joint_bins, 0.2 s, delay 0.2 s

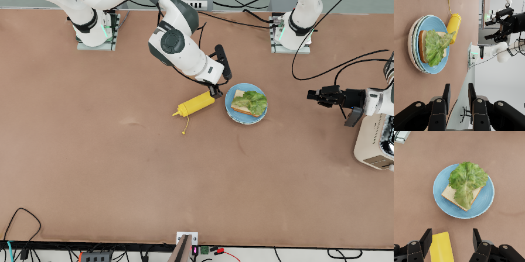R joints 24 33 34 -94 3 139 -56, 404 111 215, -11 43 -89, 97 25 0, 62. L joints 16 22 9 -120 -50 80 63, 426 481 206, -26 -92 -29, -8 -28 96, 28. Camera 868 33 1051, -32 0 -95, -1 100 0

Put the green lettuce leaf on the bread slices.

128 128 128 128 128 128 128 179 128 128 128 128 128 128 128 82
